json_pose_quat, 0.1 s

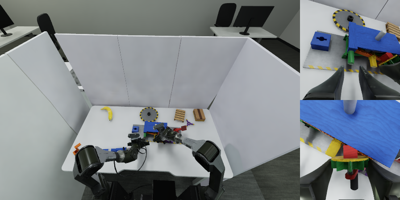R 336 -39 69, 35 12 -93, 47 -88 6, 58. L 295 99 110, 76 -20 -62, -2 -96 28, 26. Camera -95 19 944, 68 4 -73, 5 -100 0
{"right": {"position": [0.336, -0.039, 0.069], "rotation": [0.016, -0.951, -0.244, -0.191], "gripper": 0.058}, "left": {"position": [0.295, 0.099, 0.110], "rotation": [0.133, 0.898, 0.051, 0.417], "gripper": 0.026}}

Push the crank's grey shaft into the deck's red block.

{"right": {"rotation": [0.015, -0.951, -0.245, -0.190], "gripper": 0.046}, "left": {"position": [0.296, 0.099, 0.110]}}
